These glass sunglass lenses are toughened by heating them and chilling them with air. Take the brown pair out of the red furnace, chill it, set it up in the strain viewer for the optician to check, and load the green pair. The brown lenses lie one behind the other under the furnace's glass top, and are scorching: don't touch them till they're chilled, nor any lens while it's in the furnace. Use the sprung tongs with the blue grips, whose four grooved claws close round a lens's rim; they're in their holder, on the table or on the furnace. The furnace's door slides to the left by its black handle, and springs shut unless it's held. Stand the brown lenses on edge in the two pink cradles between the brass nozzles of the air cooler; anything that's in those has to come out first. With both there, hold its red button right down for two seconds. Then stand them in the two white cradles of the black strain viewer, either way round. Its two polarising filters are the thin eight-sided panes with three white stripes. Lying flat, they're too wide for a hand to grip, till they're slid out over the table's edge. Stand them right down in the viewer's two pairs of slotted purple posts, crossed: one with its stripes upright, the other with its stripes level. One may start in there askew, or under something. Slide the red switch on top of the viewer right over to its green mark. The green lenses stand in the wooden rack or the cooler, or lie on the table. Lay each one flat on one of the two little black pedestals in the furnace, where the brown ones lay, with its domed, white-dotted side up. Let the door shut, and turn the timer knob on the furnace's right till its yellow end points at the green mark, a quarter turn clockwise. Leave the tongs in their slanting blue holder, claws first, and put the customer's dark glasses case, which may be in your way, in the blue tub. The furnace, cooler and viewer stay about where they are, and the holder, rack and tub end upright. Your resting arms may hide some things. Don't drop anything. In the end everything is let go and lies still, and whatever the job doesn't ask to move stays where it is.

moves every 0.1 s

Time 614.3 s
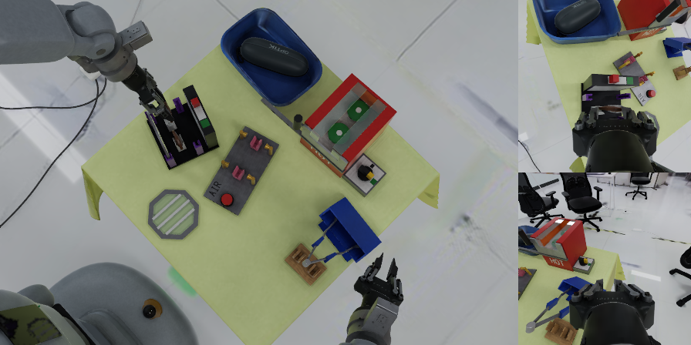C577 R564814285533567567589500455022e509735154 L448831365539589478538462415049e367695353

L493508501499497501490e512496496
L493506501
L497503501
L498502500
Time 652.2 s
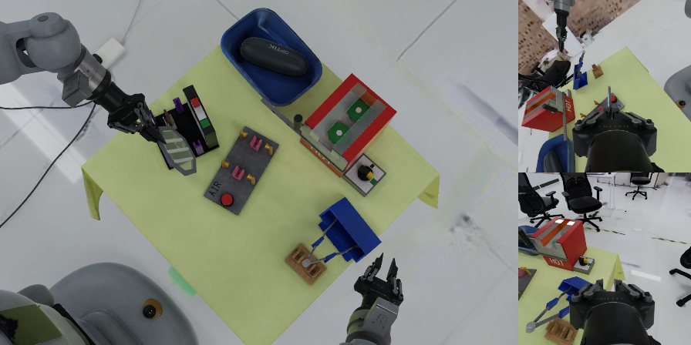C577 R564814285533567567589500455022e509735154 L450804342557569456418541459005e320746353

L510477543490499514496
L510487544491500514496
L507495529495499509496
L506509524495498507496
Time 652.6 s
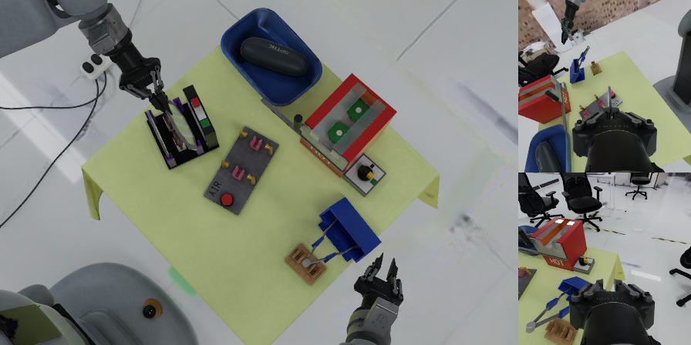C577 R564814285533567567589500455022e509735154 L453800354545572447413522457005e338748358

L502523523494500510496
L505525524494500510496e540491507
L503521522496499507496e530481506
L500519519498499506496
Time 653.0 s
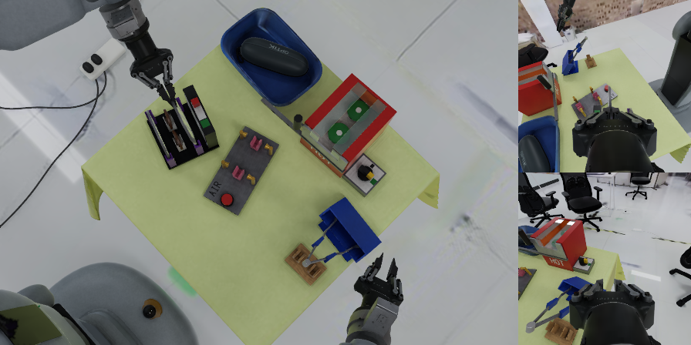C577 R564814285533567567589500455022e509735154 L455808361535573441410509457005e351745361

L500517513498499505496
L501513509498500503496
L500511509499500503496
L499510508499499503496
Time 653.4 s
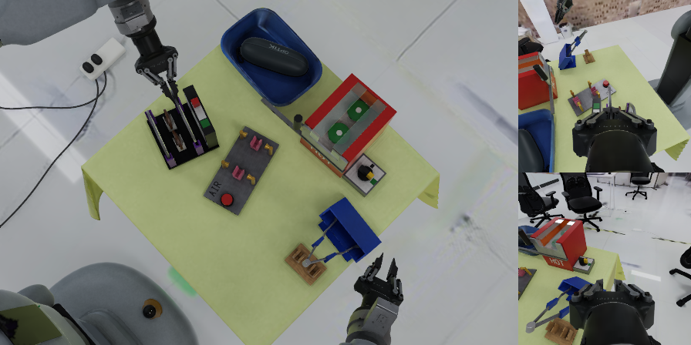C577 R564814285533567567589500455022e509735154 L455813364532573439410503457005e358741361

L500508506
L499508506500500502496
L500507505499500502496e514488500
L500507506
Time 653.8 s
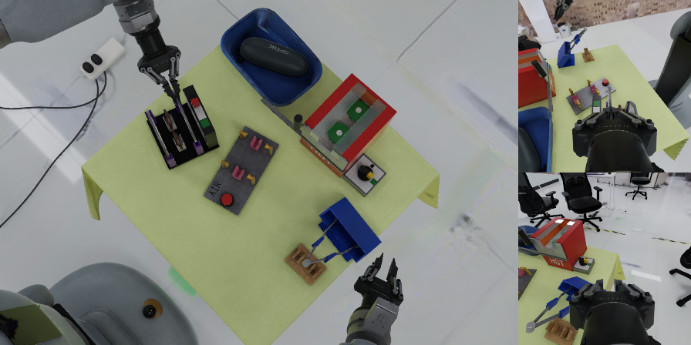C577 R564814285533567567589500455022e509735154 L455816365530572438410501457005e363738361

L499506506
L500502503e505494500
Le505494500
hold
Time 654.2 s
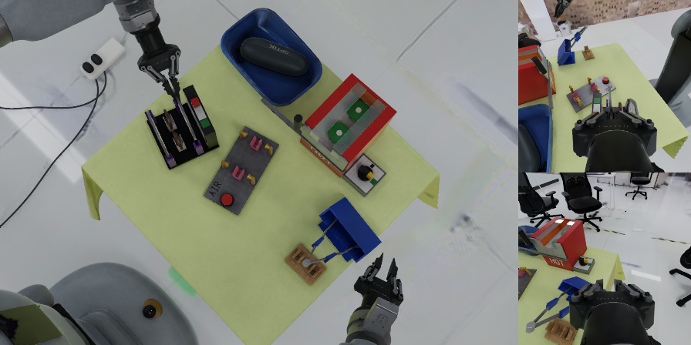C577 R564814285533567567589500455022e509735154 L455817366530573438410500457005e364736361

hold
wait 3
L500503500
L500506500
L500508499
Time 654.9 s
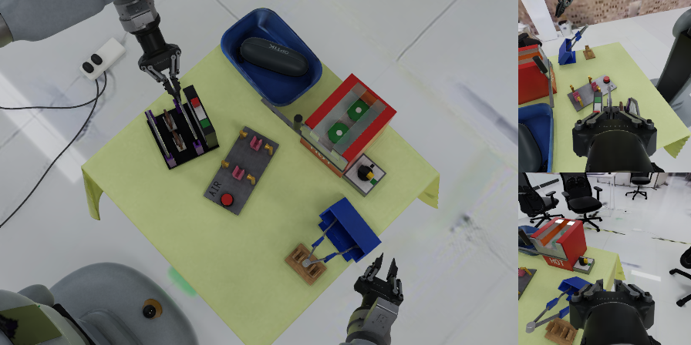C577 R564814285533567567589500455022e509735154 L455818367530573438410501457005e365736361

L499510499
L499510499e507496499
L499510499499500501496e508495499
L498509501
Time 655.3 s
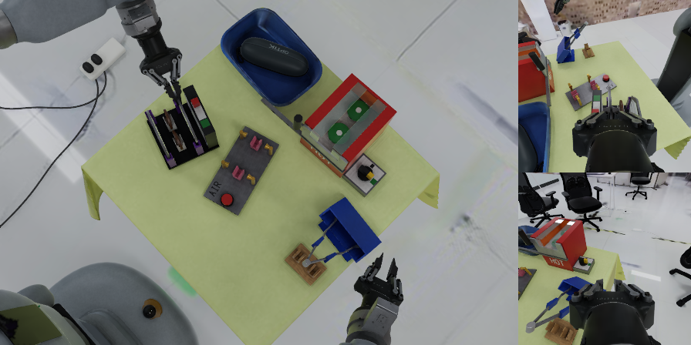C577 R564814285533567567589500455022e509735154 L456821366530572438410500457005e367736361

L499505501
L498507500
L499508499
L499509499
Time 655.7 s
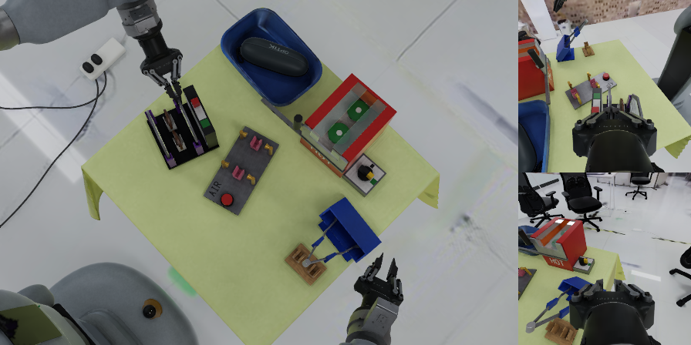C577 R564814285533567567589500455022e509735154 L455823367530572438410500457005e368736361

L499509499e506497499
L499510500e506497499
L499510500
L500508500
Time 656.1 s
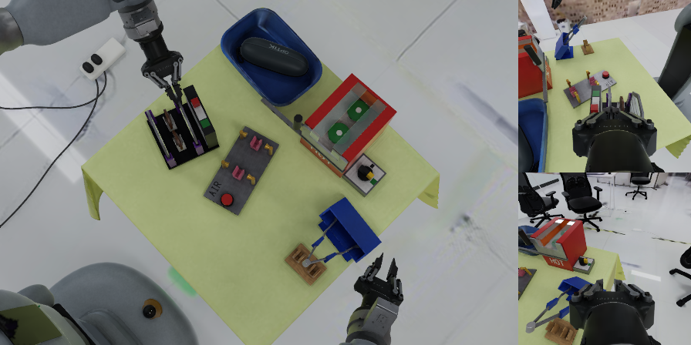C577 R564814285533567567589500455022e509735154 L455826367530572438410500457005e370736361

L500506500
L500506500
L500508500
L500510500
